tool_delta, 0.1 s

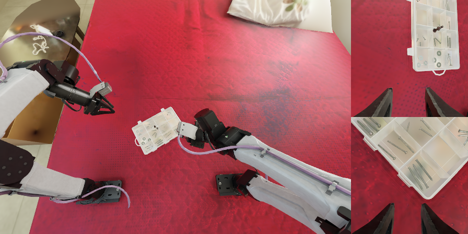R 57 564 113, -50 85 19, 24 -8 97, 27. L -280 480 209, 61 79 -7, 46 -42 -78, 33. Camera 633, 0 94 34, 100 0 0

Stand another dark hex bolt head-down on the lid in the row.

R454530456502463476501 L500500500500500500499
